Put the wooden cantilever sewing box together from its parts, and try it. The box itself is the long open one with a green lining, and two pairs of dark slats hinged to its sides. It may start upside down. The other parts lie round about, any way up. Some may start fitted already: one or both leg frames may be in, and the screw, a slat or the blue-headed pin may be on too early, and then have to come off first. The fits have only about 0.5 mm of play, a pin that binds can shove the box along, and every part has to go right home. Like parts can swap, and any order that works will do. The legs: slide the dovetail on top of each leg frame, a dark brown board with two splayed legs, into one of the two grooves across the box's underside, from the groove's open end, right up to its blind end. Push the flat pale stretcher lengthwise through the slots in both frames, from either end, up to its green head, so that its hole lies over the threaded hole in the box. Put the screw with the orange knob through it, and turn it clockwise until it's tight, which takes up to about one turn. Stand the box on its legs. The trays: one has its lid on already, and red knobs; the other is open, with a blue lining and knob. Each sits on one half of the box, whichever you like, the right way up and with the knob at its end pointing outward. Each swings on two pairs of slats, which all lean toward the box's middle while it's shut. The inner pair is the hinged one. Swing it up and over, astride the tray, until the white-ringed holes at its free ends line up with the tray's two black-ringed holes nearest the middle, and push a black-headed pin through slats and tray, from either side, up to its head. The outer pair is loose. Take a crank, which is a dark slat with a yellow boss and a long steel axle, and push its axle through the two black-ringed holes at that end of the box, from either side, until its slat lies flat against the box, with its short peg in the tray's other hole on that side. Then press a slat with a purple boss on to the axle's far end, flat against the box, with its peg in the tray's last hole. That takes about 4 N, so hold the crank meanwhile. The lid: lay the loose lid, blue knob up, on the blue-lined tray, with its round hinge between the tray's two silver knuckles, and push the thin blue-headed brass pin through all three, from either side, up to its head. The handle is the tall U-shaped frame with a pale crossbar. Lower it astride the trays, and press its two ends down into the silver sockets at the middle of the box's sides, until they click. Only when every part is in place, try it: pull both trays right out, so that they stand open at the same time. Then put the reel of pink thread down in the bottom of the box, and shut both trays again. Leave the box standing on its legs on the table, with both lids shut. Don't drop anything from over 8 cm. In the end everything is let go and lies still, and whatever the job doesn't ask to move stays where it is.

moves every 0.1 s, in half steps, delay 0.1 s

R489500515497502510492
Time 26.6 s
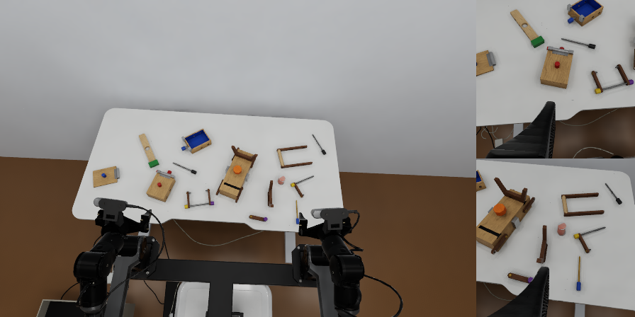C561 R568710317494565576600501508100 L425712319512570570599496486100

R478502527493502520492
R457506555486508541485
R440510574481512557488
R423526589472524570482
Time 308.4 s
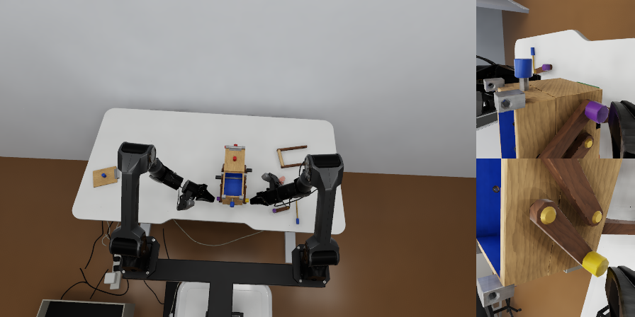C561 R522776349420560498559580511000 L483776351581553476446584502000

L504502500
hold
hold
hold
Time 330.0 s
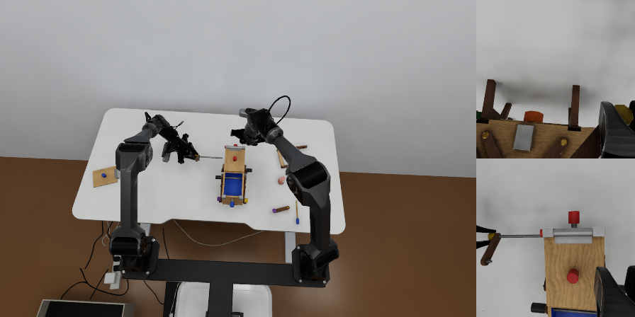C561 R514733395482595524598520492017 L462776401560580491504507600016

L508496496
L504496498
hold
hold
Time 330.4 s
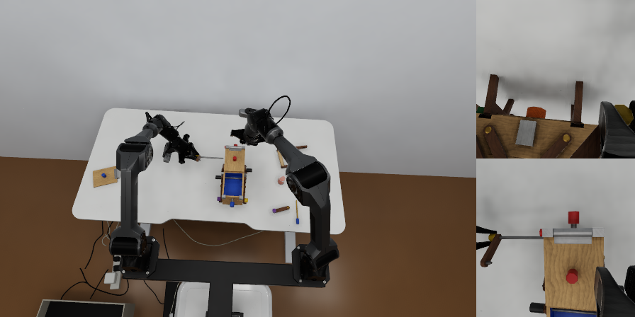C561 R514733395482595525598520493017 L463775400560579490505509599016

hold
R514506505500498508500 L506500500
R529510508503496516500 L512500499
R541530516506492532492 L516500499
R547546523507492548492 L518500501
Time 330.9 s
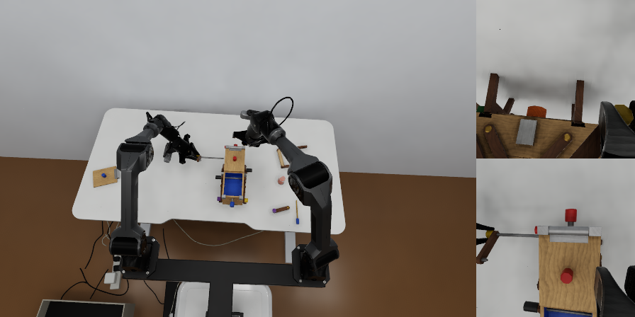C561 R518736395476594523597525497014 L464775400561579490505509599016

R538578526509488560492 L516500503
R525600525512486567500 L516500503
R511616521514486571494 L518500503
R505624518514486573500 L520502503
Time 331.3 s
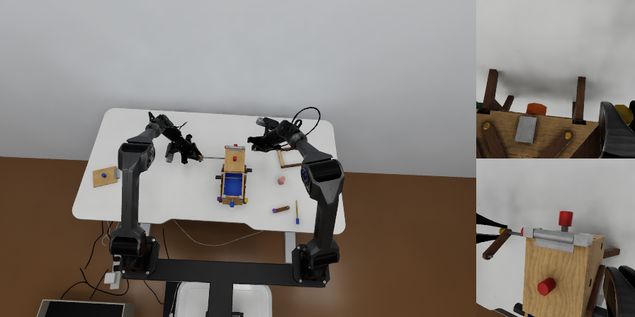C561 R523750397448582522585552504002 L466775400561579490504510599016

R489604517514490565500 L516502501
R475584513511490557500 L512500501
R463540510508494538500 L506502502
R459506512507498524500
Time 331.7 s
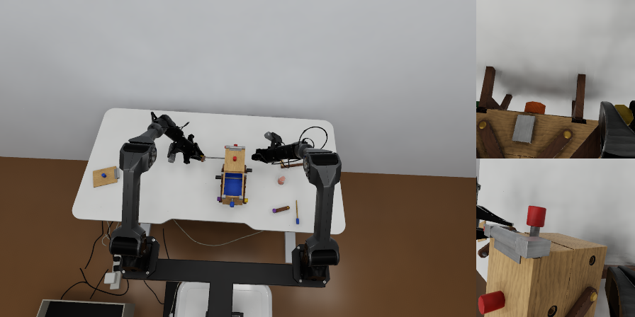C561 R522772397422560521562577511000 L468775400560579490504510599016

R469482514505500514500
R479478513505500510500
R488482509502500508500
R492486508502500506500
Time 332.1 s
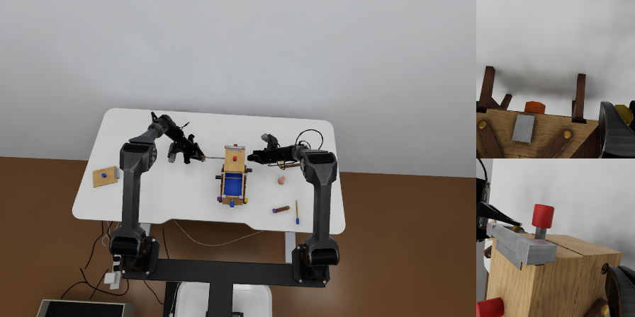C561 R519772398421557522560579513000 L468775400560579490504510599016

R492486508502502506500
R492486508500502506500
R494488506500500506500
R496492504
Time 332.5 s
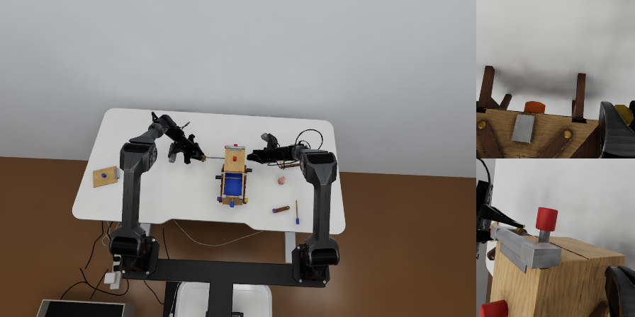C561 R519771398420556522559579513000 L469775400560579490504509599016

R498496500
hold
hold
hold
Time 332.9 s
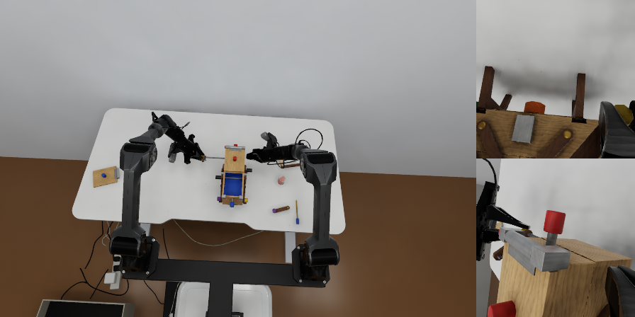C561 R518770399419555522558580514000 L469775400561579490505509599016

R500502500 L504500500
R498502500 L510500499
R496500500 L516500499
R494500500 L520500499
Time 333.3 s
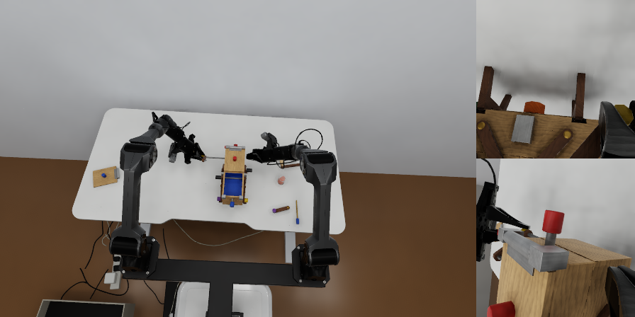C561 R518770399419555522558580513000 L469775400560579490505509600016

R496500500 L516500499
R496500502 L516500499
R496500502 L516500499
R496500502 L518500499
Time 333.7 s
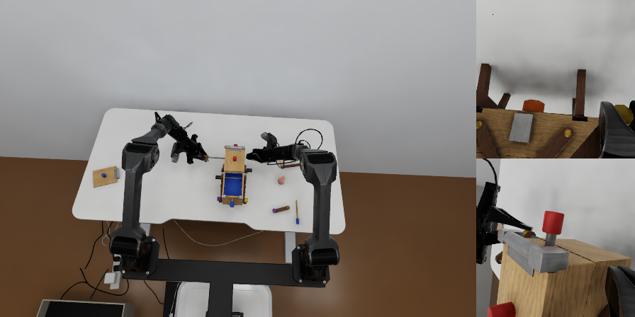C561 R518770399419554522558581513000 L472775400560579490506508600016

R496500502 L518500499
L518500497
L520500497
L520500499
